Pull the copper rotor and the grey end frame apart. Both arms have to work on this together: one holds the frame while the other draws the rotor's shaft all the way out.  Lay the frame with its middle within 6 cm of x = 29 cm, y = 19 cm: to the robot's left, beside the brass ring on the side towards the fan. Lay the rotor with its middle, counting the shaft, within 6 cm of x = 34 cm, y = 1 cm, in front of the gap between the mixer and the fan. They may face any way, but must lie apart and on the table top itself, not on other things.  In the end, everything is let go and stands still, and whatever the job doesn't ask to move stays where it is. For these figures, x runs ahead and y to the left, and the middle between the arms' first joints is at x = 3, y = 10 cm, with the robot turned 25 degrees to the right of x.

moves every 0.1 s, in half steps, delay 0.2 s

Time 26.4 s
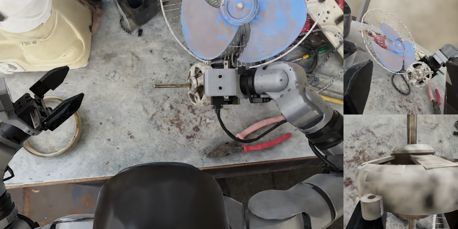C579 R510637296426566513498478598050e576615256 L460615294575490566555454430080e428631218

R420482504508500506490
R424482502508498508490
R432482504508498508490
R438478507510498509490
R449480509508500506490
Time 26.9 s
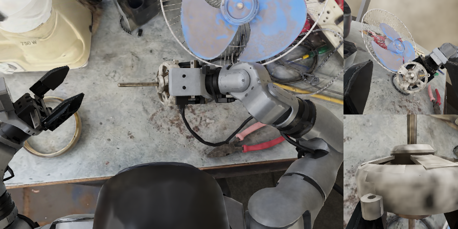C579 R495635296424563514498477597050e567618265 L460615294575490566555454430080e428631218

R464480508508500506490
R468480506510500507490
R472478504510500507490
R470474504510498507490
R474474505510498507490
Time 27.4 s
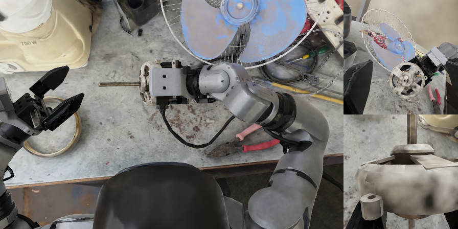C579 R487634296422561514499476597050e560620269 L460615294575490566555454430080e428631218

R476476505510496507490
R476476505510498509490
R476474505512498509490
R478474503512498509490
R486476505510498505490
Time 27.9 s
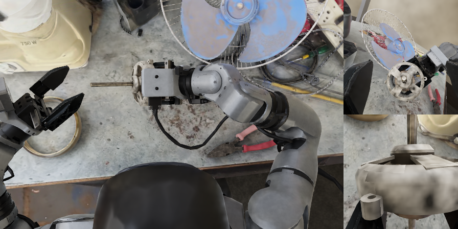C579 R483633295420559514499476597050e558621270 L460615294575490566555454430080e428631218

R488478505510498505490
R488478503510496505490
R490480503510498505490
R490480503510498505490
R492480504508498504490
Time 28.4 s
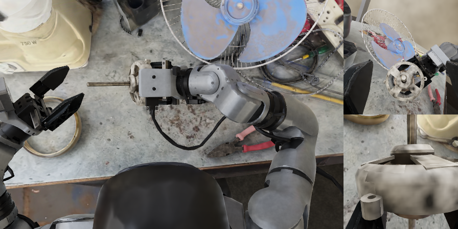C579 R483632295420559515500475597050e557621271 L460615294575490566555454430080e428631218

R494486504506498504490
R496490504
R498494502
hold
hold
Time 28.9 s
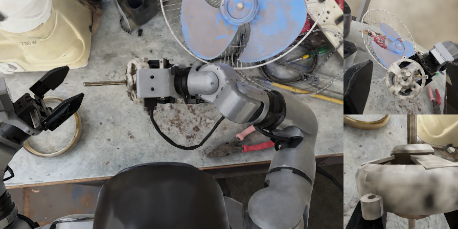C579 R481630296419556516499471596050e556621271 L460615294575490566555454430080e428631218

hold
hold
L520520503498500496472
L538538506496498492472
L561556511495498490483
L571562514495498490500
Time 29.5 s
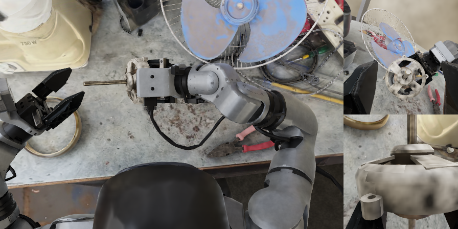C579 R482630296419556516499471596050e556621271 L462618294574489566554451431055e430634218

L575558516494500494500
L573550516
L563538513
L554532509
L540520504
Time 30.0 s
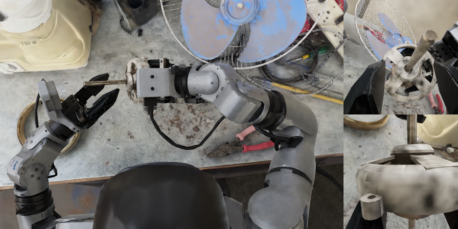C579 R482630296419556516499471596050e556621271 L475628297573487568552446434053e438642218

L532512502
L520504501
L514500499
L510498499
L508498498
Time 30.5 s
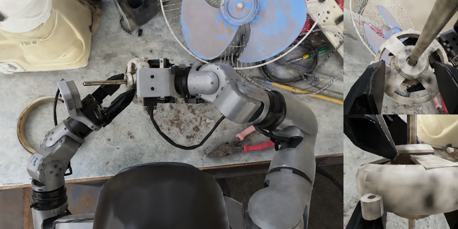C579 R482630296419556516499471596050e556621271 L481632298573489568553446434053e441645219

L508498498
L508496498
L506496498
L504498498
hold
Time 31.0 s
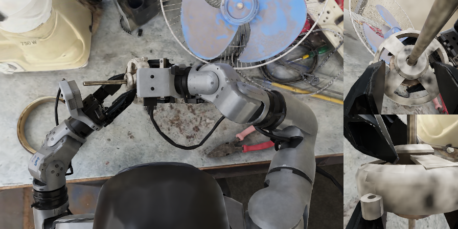C579 R482630296419556516499471596050e556621271 L482632298573488567552447434053e442645220

hold
hold
L500498500500500500468
L500498500500500500468
L500500500500500500480
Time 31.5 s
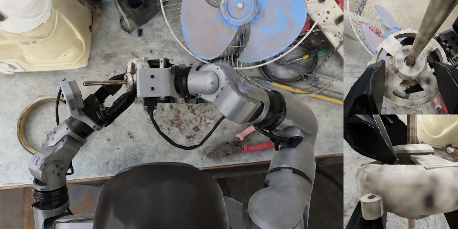C579 R482630296419556516499471596050e556621271 L482632298573488567552447433047e442645220

L502502498500500500485
L502502498500500500485
L502502498500500500485
R510506503
R520514505
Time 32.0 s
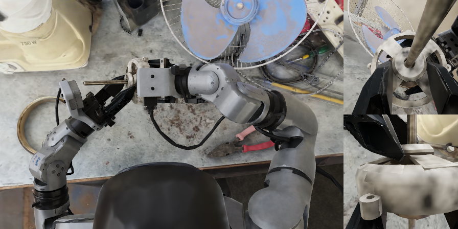C579 R482630296419556516499471596050e557621270 L482632298573487567553447433036e442645220

R537526512 L496498498
R553534519 L486492499
R559538523500504496490 L466478496
R553532521 L454468490
R539524516 L441458485
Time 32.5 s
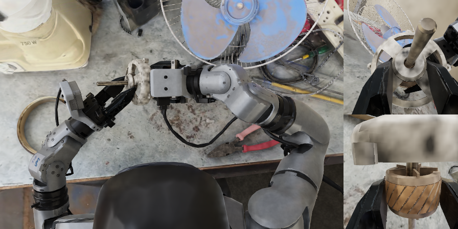C579 R488634297418556515499472596050e562622267 L481632298573488567553447433036e441645219

R533520516 L433452482
R523512513 L441458485
R519510511 L452466489
R514508509 L470478496
R508506502 L480488501
